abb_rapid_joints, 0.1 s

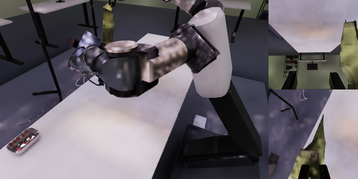R joints -134 -37 60 -48 -68 109 14, 519 -105 548, 42 -23 -88, -84 -46 -28, 12. L joints -56 95 -40 -108 140 57 -15, 336 172 332, 1 -77 -64, 100 1 0, 45. Camera -84 792 755, 36 -70 -61, -89 -46 0
T_ROB_R: MoveAbsJ [-134.4,-36.6,59.8,-48.3,-67.6,109.4,13.8], vmax, fine, tool0;
T_ROB_R: g_MoveTo 12.3;
T_ROB_L: MoveAbsJ [-56.1,94.8,-40.1,-107.7,140.4,57.2,-14.7], vmax, fine, tool0;
T_ROB_L: g_MoveTo 45.4;

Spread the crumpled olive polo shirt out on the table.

T_ROB_R: g_MoveTo 8.5;
